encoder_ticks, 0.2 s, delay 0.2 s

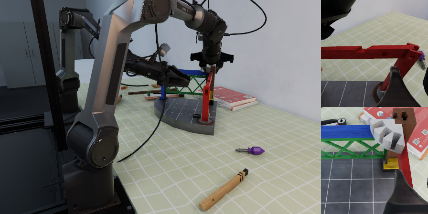R joints 18 110 -96 36 40 -51, 484 -49 196, 49 52 -70, 73 -68 0, 29. L joints -60 105 -64 -51 -29 47, 332 -110 180, 77 -58 -27, -63 -77 -13, 29. Camera -46 -676 337, 42 84 -34, 89 -45 0
2255,3301,951,2453,2508,1466,29,1365,3244,1317,1470,1724,2578,29

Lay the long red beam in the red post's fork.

2205,3156,1065,2377,2538,1567,30,1364,3331,1255,1441,1710,2726,30
